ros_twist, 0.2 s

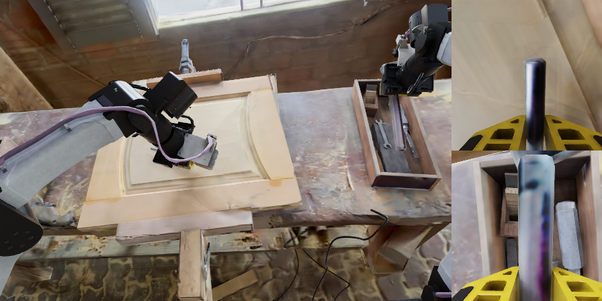R 500 -519 133, 44 -8 -90, -23 -97 -2, 22. L 350 12 134, 18 -26 -95, -88 39 -28, 12. Camera -47 -112 666, 61 6 -79, -4 -99 -11

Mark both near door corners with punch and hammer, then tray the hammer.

right_twist: {linear: {x: -0.003, y: -0.003, z: -0.006}, angular: {x: -0.02, y: 0.00, z: -0.01}}
right_gripper: {position: 0.000}
left_twist: {linear: {x: 0.000, y: 0.003, z: -0.012}, angular: {x: 0.01, y: 0.01, z: 0.01}}
left_gripper: {position: 0.000}
